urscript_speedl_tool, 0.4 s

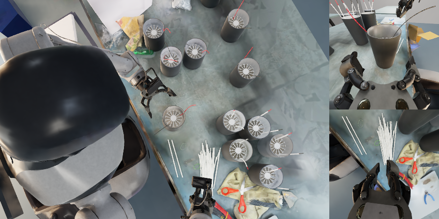R 149 1140 -137, 16 85 50, 98 -10 -14, 19. L 0 1164 192, 67 12 -74, -74 1 -67, 120. Camera 1266, 0 99 16, 100 0 0

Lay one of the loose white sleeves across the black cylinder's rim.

speedl(in_tool([-0.007, -0.154, 0.162, 0.46, -0.48, -0.64]), a=5) # right
rq_move(218) # right
speedl(in_tool([0.000, 0.003, -0.134, 0.00, 0.00, 0.00]), a=5) # left
rq_move(1) # left
